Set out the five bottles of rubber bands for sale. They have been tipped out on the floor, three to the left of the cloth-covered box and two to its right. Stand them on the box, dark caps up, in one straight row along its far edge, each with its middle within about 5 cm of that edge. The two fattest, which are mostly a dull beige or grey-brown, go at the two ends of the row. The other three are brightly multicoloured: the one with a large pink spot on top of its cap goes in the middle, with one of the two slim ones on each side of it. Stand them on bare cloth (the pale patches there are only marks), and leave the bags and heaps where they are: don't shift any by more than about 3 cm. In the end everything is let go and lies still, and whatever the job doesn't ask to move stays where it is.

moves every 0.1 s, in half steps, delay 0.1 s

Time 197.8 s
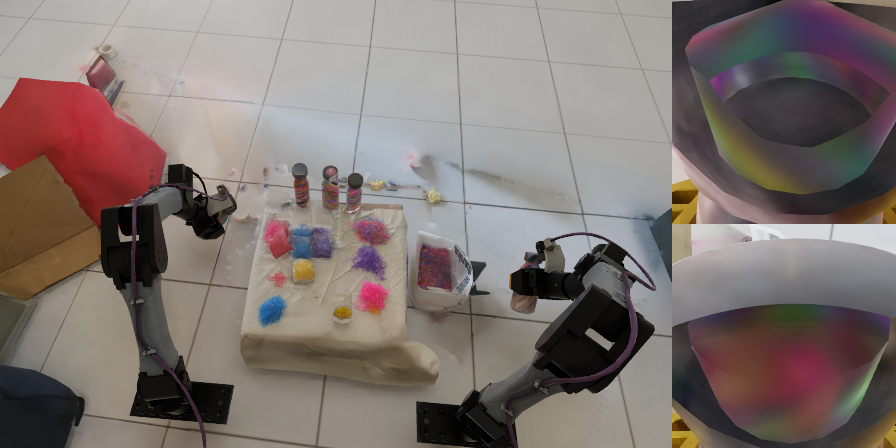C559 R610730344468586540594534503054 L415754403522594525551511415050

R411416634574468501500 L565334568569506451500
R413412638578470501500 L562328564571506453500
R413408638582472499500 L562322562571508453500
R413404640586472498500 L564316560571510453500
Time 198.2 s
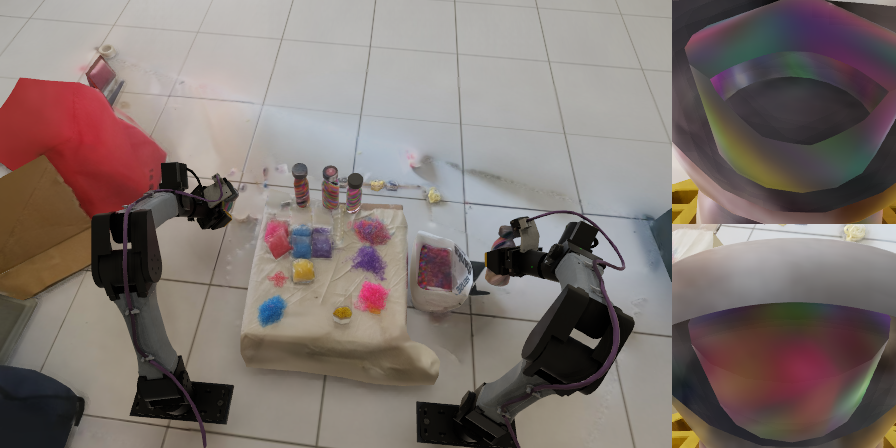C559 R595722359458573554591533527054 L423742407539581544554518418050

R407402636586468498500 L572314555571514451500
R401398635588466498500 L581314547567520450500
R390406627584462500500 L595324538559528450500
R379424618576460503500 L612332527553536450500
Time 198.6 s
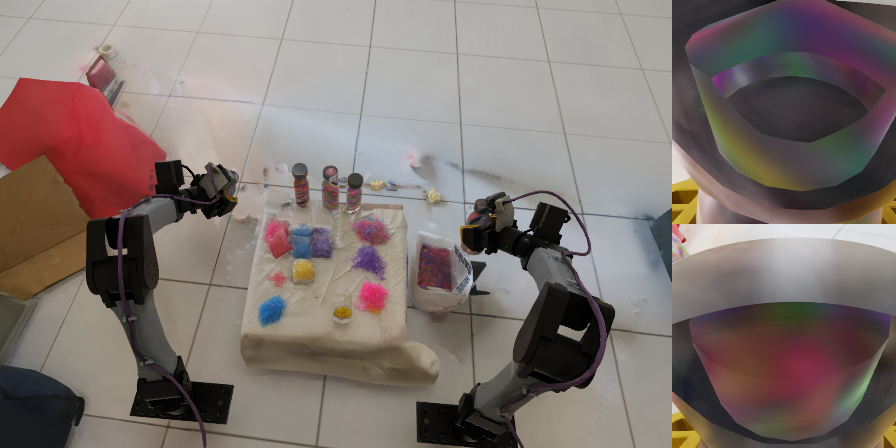C559 R578712377448551568585519550054 L430726414555558559559522423050

R373448607566458504500 L627348516543542451500
R368458601560458504500 L633364509535546452500
R366454599558458504500 L633390507525550456500
R364452595558458504500 L631416507515552459500
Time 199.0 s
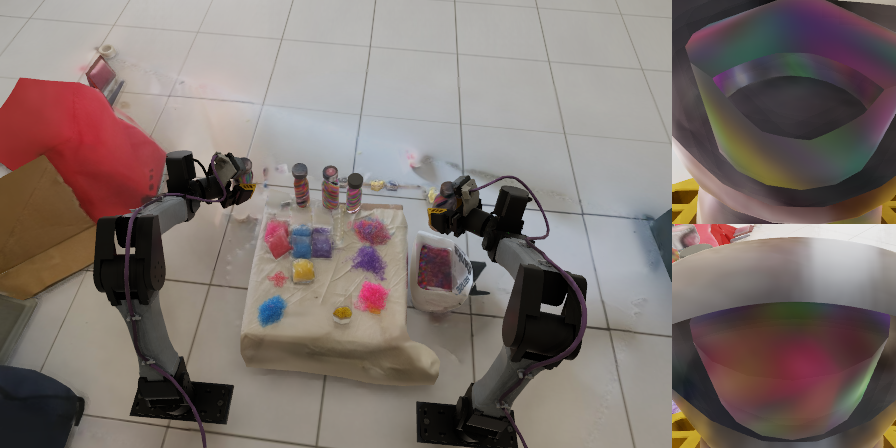C559 R558711390434536566573510568054 L447714416574539555552518417051

R373474582549462507500 L610460501506546466500
R384498570541466507500 L588490496498540472500
R419526553526474506500 L558504494499528480500
R448542539518482505500 L536504498503520486500
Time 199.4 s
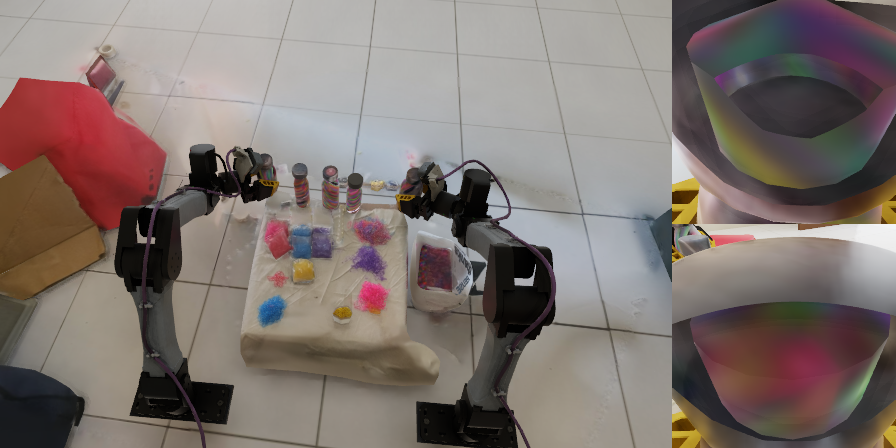C559 R539712400422526557560503580054 L461716417587530538539505408051

R474540530514488503500 L524494498509514489500
R483534523514492503500 L520484503513512491500
R485514523518492503500 L518470505517512491500
R485498521520492503500 L518460505520512493500
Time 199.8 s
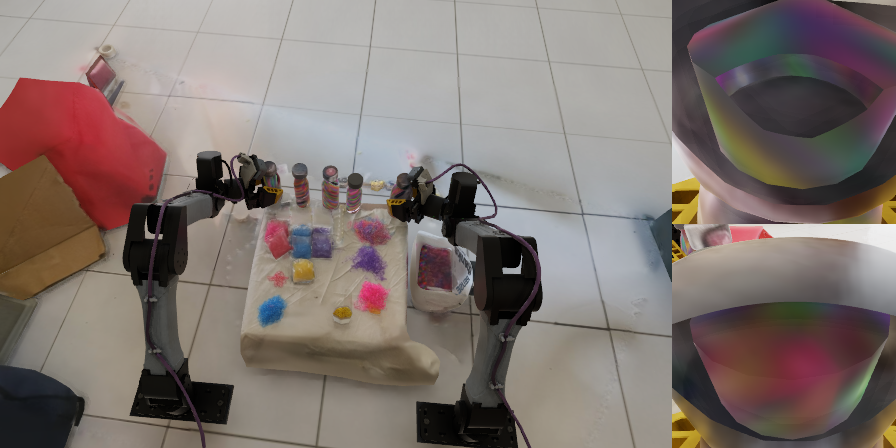C559 R536720402420528553557507582054 L462723416589530534537496407051

R485490521522492503500 L518452507522510493500
R485486521524492502500 L518450507524510492500
R485488521522492503500 L518450507522510493500
R485488519522492503500 L518450505522510493500
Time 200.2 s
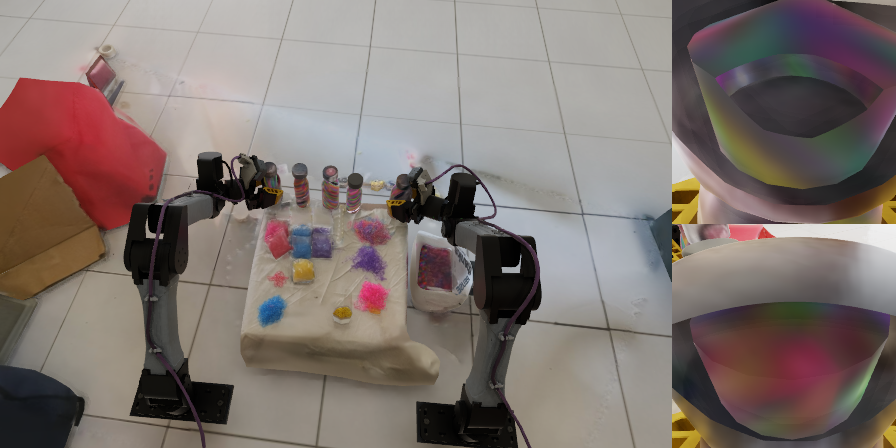C559 R536721402420528553557508582054 L463724416589530534537496407051

R485488519522492503500 L518452505522510493500
R485490519522492503500 L518452505522510493500
R485490519522492503500 L518452505522510493500
R485490519522494503500 L518452505522510493500
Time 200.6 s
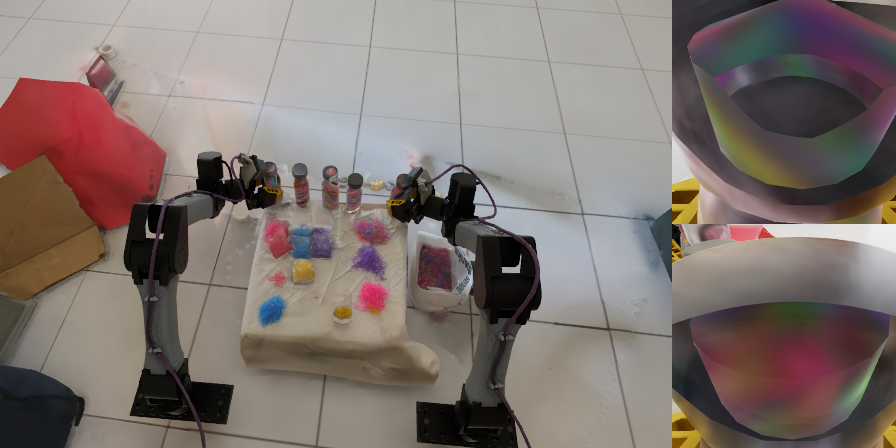C559 R536721402420528553557508582054 L463723416589530534537496407051

R485490519522494503500 L518454505522510493500
R485490519522494503500 L518454505522512495500
R485490519522494503500 L518454505522512495500
R485492519522492503500 L518454503522512495500
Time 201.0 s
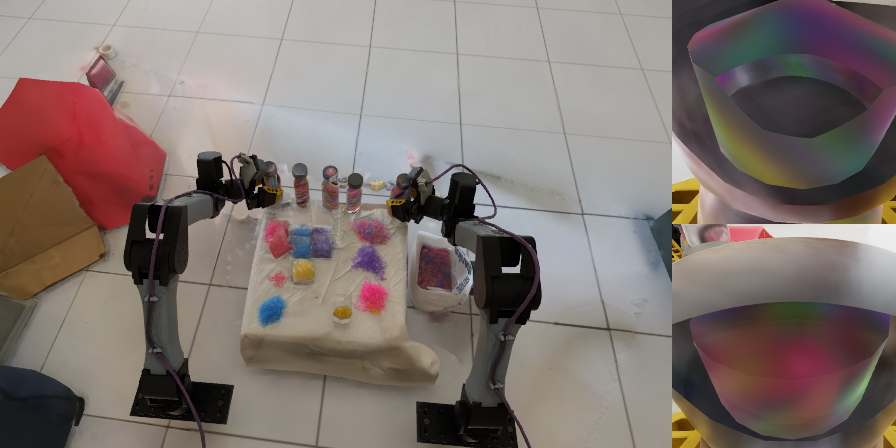C559 R536721402420528553557507582054 L463723416589530534537496407051

R487490517520494503500 L518458501520510495500
R487484517520494503500 L518460501520510495500
R487482517522494503500 L518460501520510495500
R487482517522494501500 L518460501520510495500
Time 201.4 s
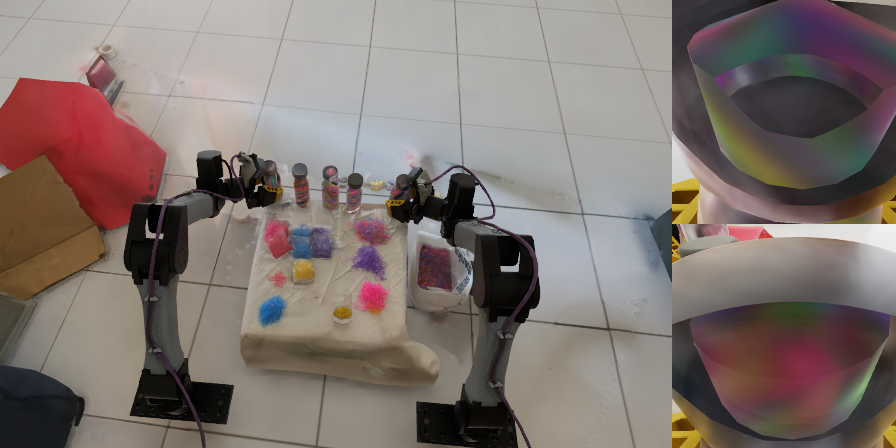C559 R536722403420528553557508582054 L463723416589529534537497407051

R487482515520494501500 L518460501520510495500
R489484515520494501500 L518460501520510495500
R487484515520494501500 L518460501520510495500
R487484515520494501500 L518460501520510495500
R487484515520494501500 L516462501520510495500
R487484515520494501500 L512466503518508495500
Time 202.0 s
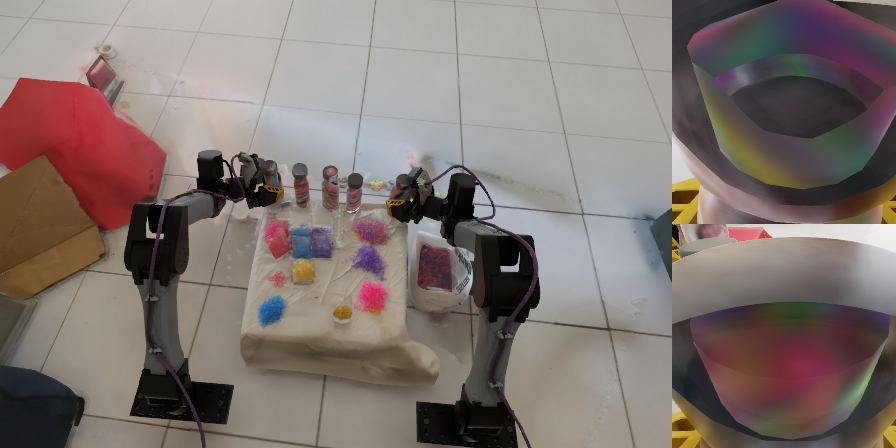C559 R536722403420527553557507582054 L464722416590528533535498406051

R487484515520494501500 L506472504514504497500
R489486513520494501500 L502478506510502497500
R495486510516496501500 L500482504508502499500
R499486508514498501500 L500484504506502500500
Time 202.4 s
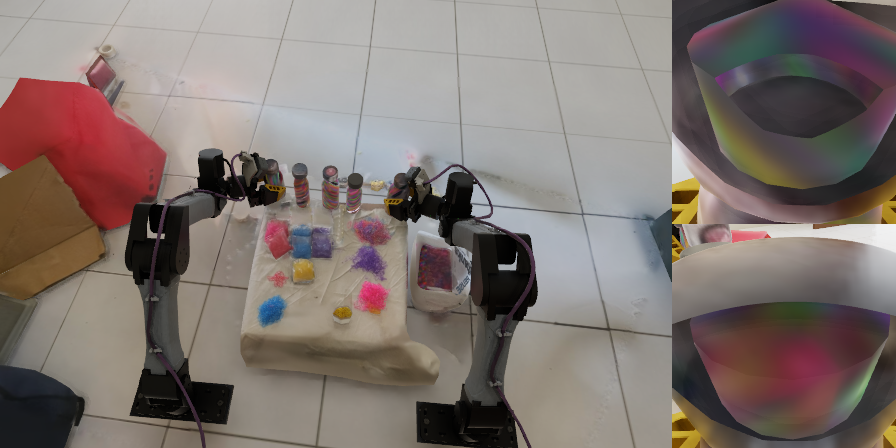C559 R535722404419525552555505583054 L465720416591525532533501406051

R501486508512500499500 L500484504506502500500
R501486508512500499500 L500486504
R502488506510500499500 L500488502
R502488506510500499500 L500488504
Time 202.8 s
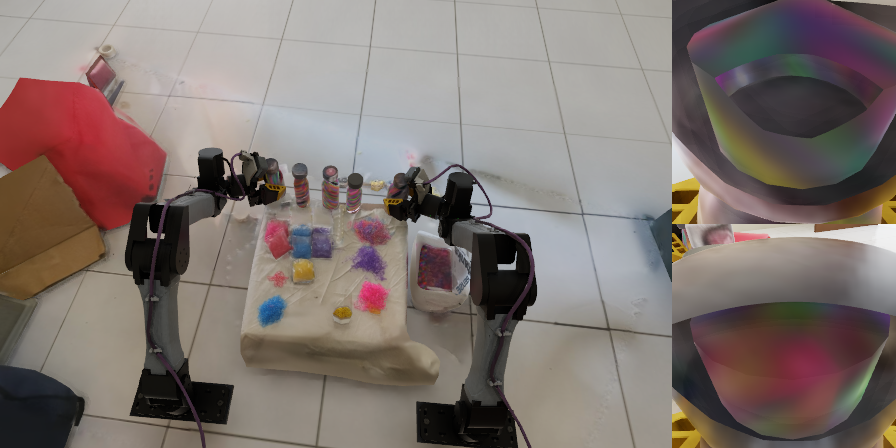C559 R535721404418524552555504584054 L465719416591525532532502405051

R502488506510500499500 L500490504
R501496508508500499500 L500496504
R501502508508500499500 L500502504502500500500
R501506508 L500506504
R500510506502500500500 L502512504500500500500
R500512506 L502518504498500500500
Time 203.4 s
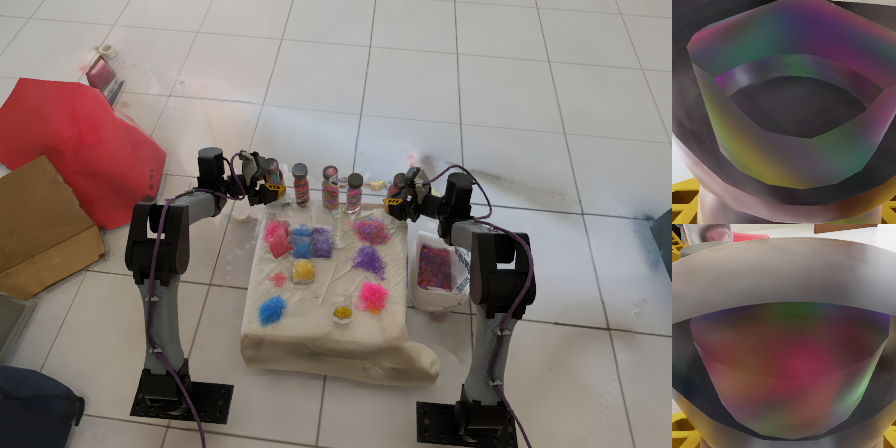C559 R535722404418524552554503584054 L465719416591525532532502405051

R500510506 L502516504
R500512504502500500500 L502516504
R500514502500500500500 L502514504500500500500
R500510502 L502512504
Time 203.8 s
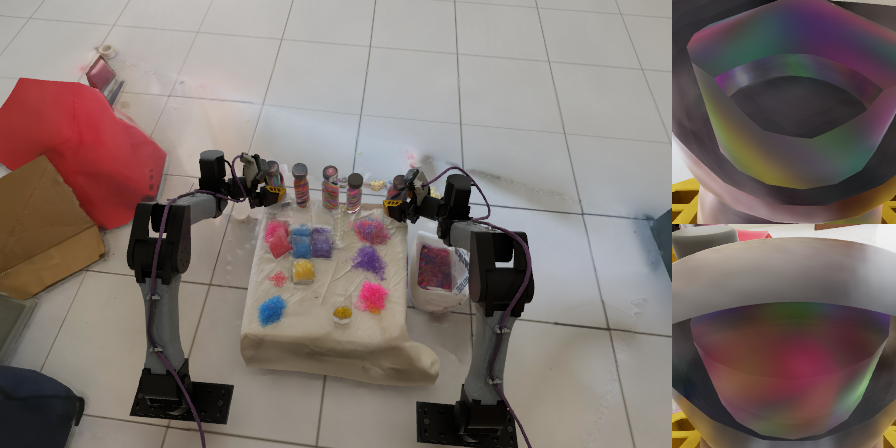C559 R535725404418525552554505584054 L465722416591526531532500405051

R500512502 L502514504498500500500
R500514502500500500500 L502516504
R500514502 L500514504
R502518502 L500516504498500500500
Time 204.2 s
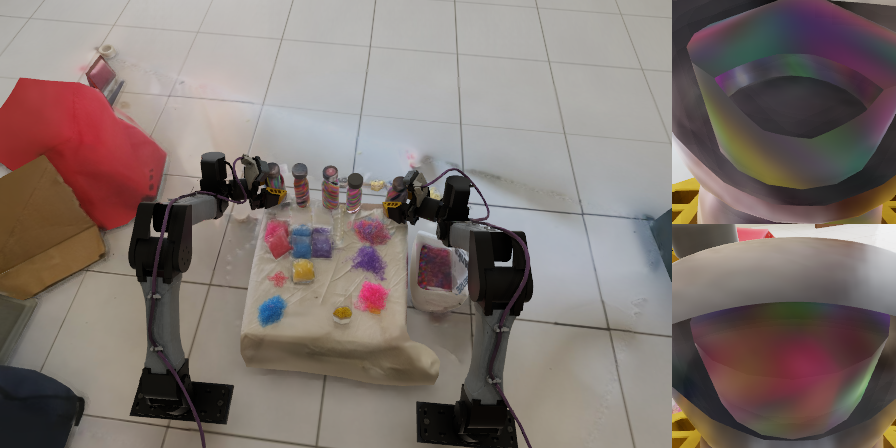C559 R534726404418525552554505584054 L465724416591526531532498405051

R502524500498500500500 L500516504
R500500500500500500500 L500500500
L500500500
hold
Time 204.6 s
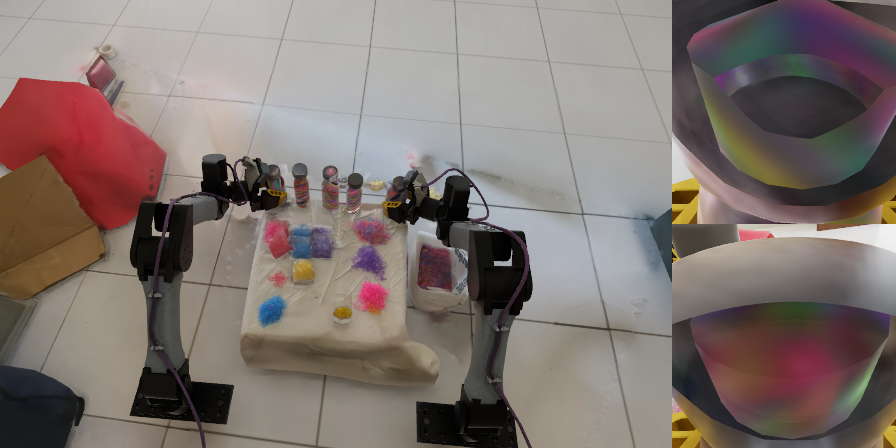C559 R534726405417524551554504584054 L465726416591527530532497405051

hold
R500502500500500500530 L500498500500500500529
R500502500500500500530 L500498500500500500529
R500502500500500500518 L500498500500500500517
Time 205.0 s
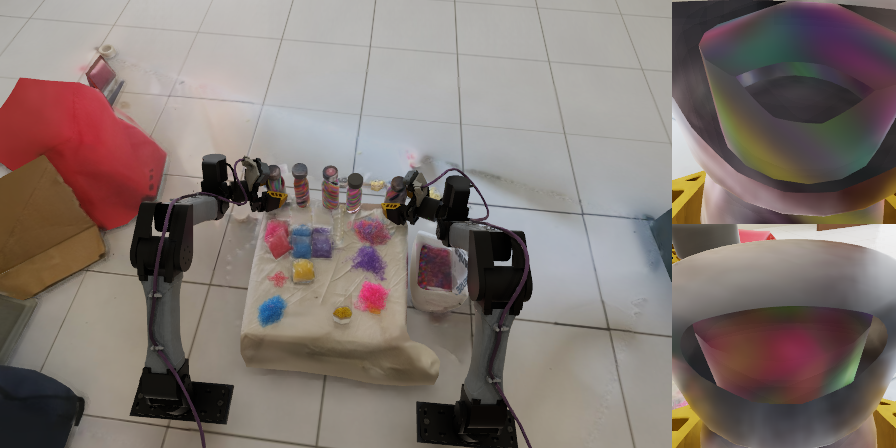C559 R534726405417524551554504584065 L465726416591527530532497405062

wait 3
R517498491 L488494497
R533492482 L473492492
R566480468500504500500 L449484487
R593470456502506498500 L429476481500498502500
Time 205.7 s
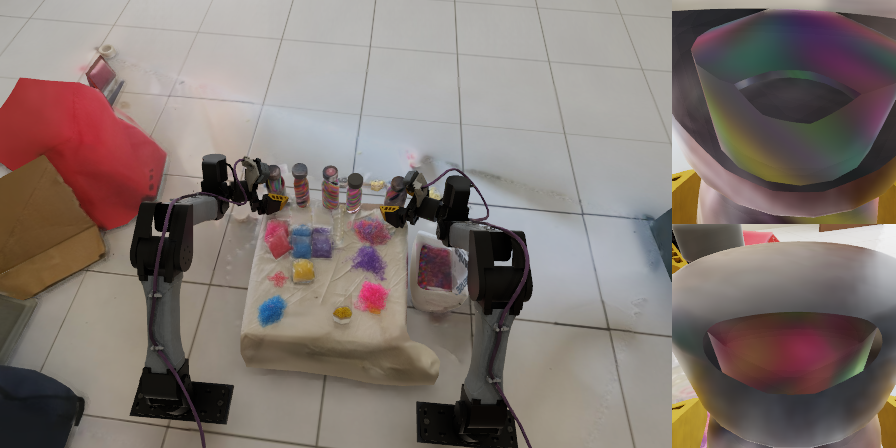C559 R535726404417524550553505585083 L465726415592526529531497405078

R616444462508512497500 L401464482502492502500
R619418474516514497500 L387446483506488502500
R597414482518512497500 L395434489510488501500
R577428483514510495500 L407432492510488501500
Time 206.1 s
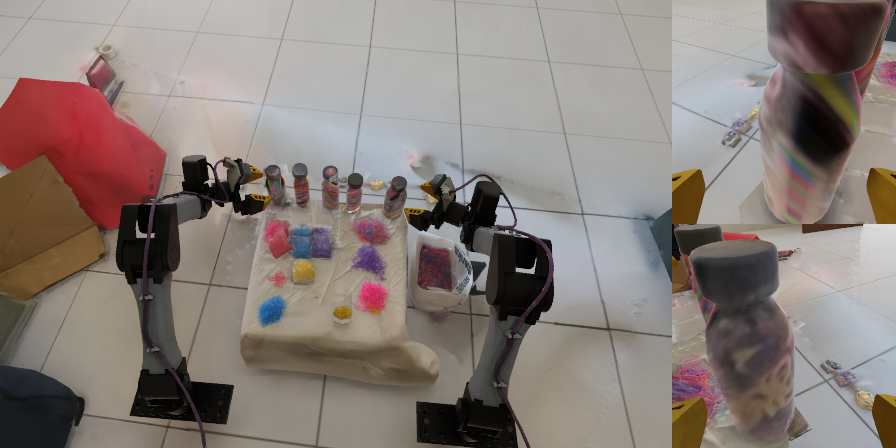C559 R552722401421522557559503581083 L452723415590526534535499406078

R543456483506506498500 L427444491508490501500
R521474483 L439454492504492500500
R507482484 L459468489502494500500
R505482484 L475476488
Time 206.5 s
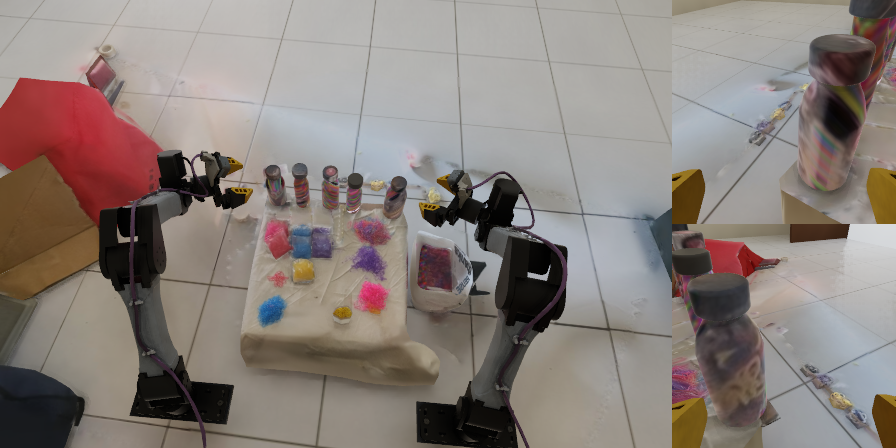C559 R559717401423520561562499579083 L441717416588524540540504408078

R505482484 L485476487
R505482484 L487476487
R505482484 L487476487
R505482484 L487476487
R505482484 L487478487
R505482484 L487478487
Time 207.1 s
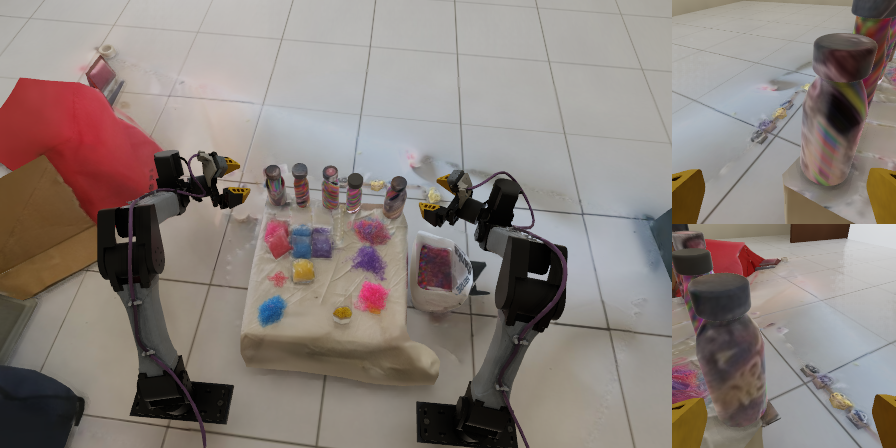C559 R559717401423520560562499579083 L440717416588524540540503409078

R505482488 L487480491
R507486491 L489488491
R508496495 L489492491
R506504496 L489492493
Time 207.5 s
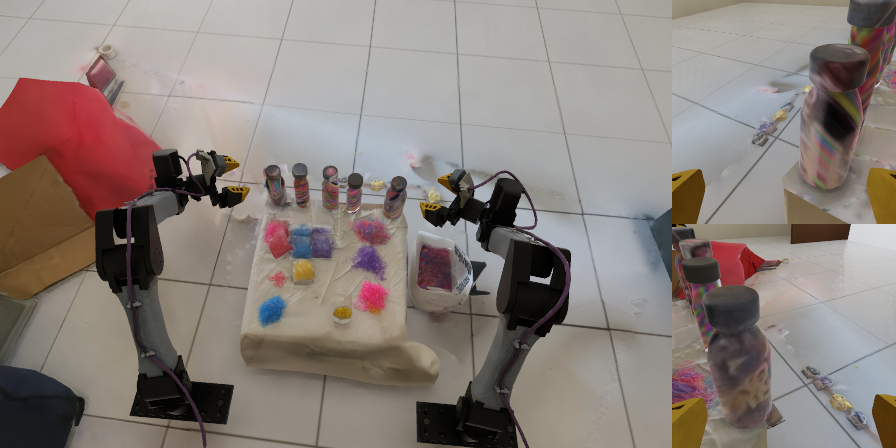C559 R559714399423520561562498579083 L440715416588524540540505409078

R504504498 L489492493
R504504498 L489492493
R504502498 L489492493
R504502498 L489492493
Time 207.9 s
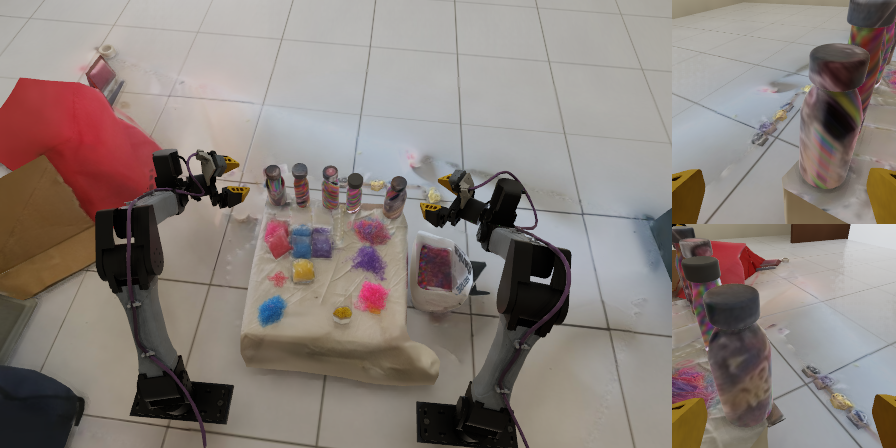C559 R559714399423521561562499579083 L440715416588524540540504409078

R504502498 L489492493
R504502498 L492494495
R504502498 L498498496
R504502498
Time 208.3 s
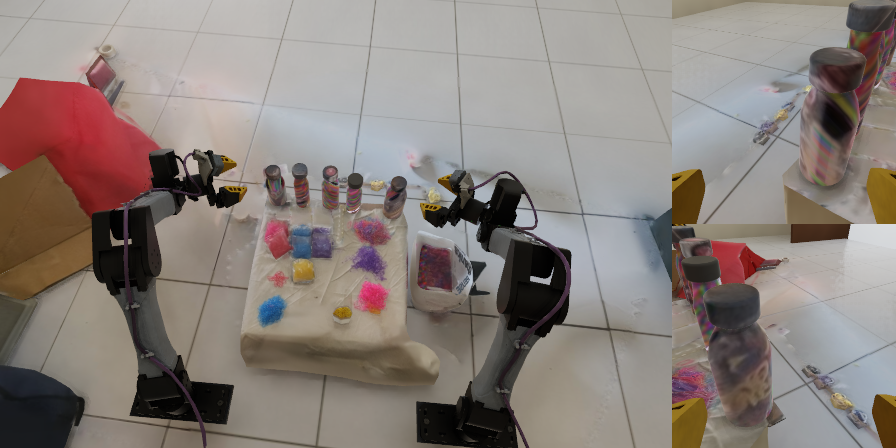C559 R559714399423521560562499579083 L439714415588524541541504409078

hold
hold
hold
hold
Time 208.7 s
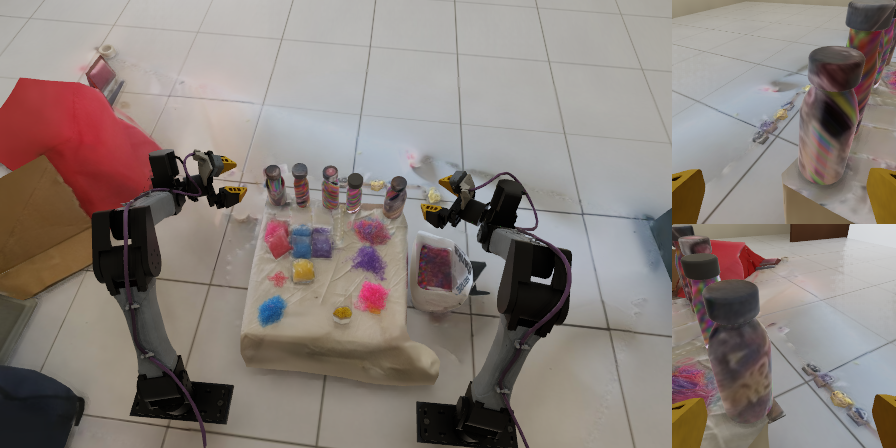C559 R559715399423521561562499579083 L439714415588524541541504409078

hold
hold
hold
hold
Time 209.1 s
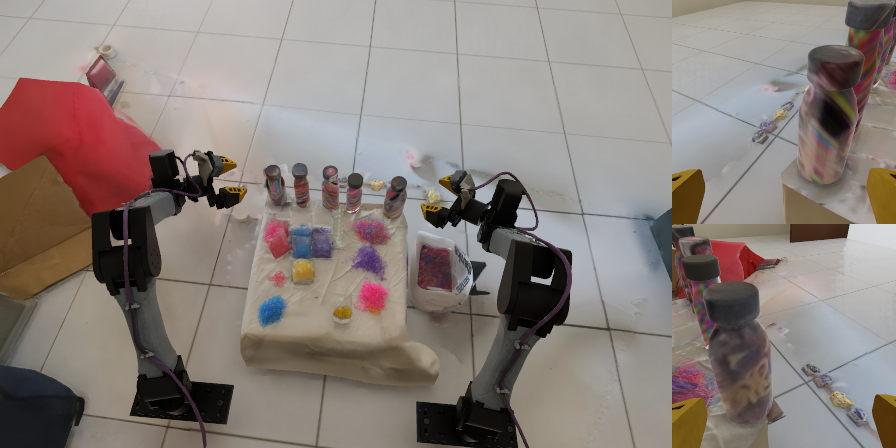C559 R559714399423521561562499579083 L439714415588524541541504409078

hold
hold
hold
hold
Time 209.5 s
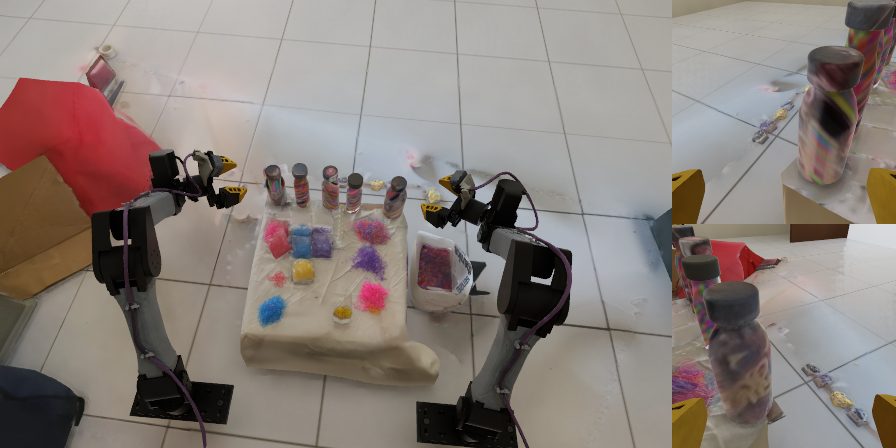C559 R559714399423521561562499579083 L439714415588524541541504409078

hold
hold
hold
hold
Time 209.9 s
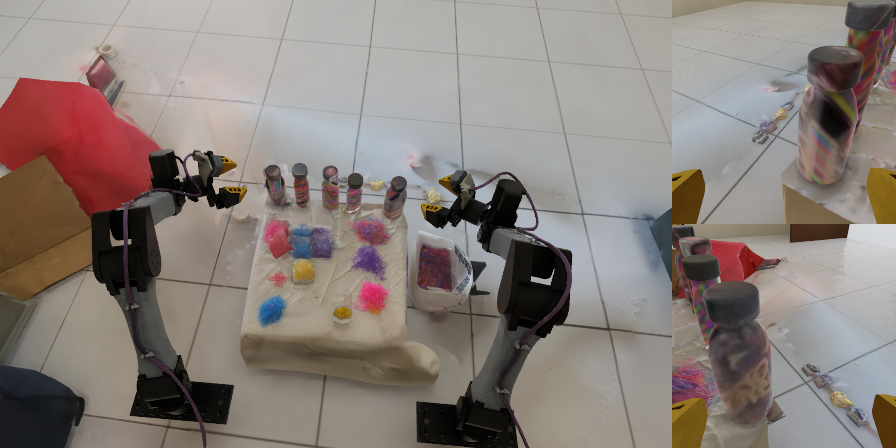C559 R559714399423521561562499579083 L439714415588524541541504409078

done
